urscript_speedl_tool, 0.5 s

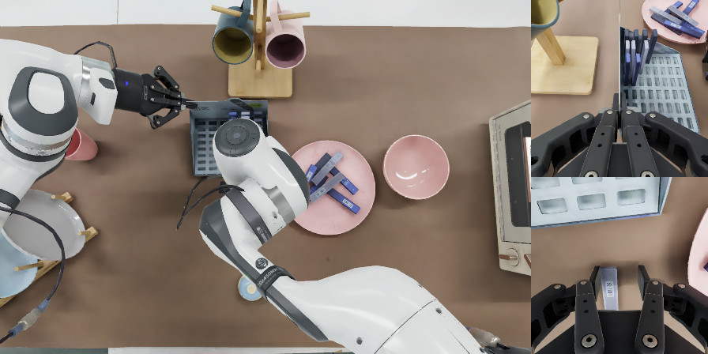R -28 836 43, 3 98 -21, 100 -5 -8, 45. L -160 724 243, 77 63 2, 2 0 -100, 3. Camera 854, 0 99 12, 100 0 0

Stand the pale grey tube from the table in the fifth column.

speedl(in_tool([0.000, 0.000, 0.001, 0.01, 0.00, 0.00]), a=5) # right
rq_move(126) # right
speedl(in_tool([0.000, 0.000, 0.000, 0.00, 0.00, 0.00]), a=5) # left
rq_move(255) # left
